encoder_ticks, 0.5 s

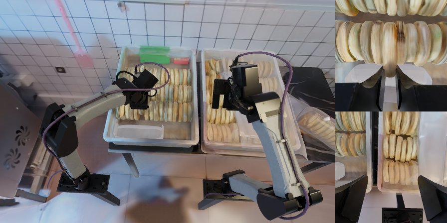R joints 17 66 84 -65 12 12, 262 -257 299, 70 1 -71, 1 -100 0, 86. L joints -40 100 83 -49 -21 -37, 324 87 137, 52 3 -85, 2 -100 -2, 16. Camera -159 -44 922, 51 1 -86, 4 -100 2
2244,2798,3004,1308,2180,2186,86,1590,3191,2995,1492,1811,1632,16

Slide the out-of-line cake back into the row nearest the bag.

2244,2798,3004,1308,2180,2186,87,1598,3203,2901,1607,1824,1644,14
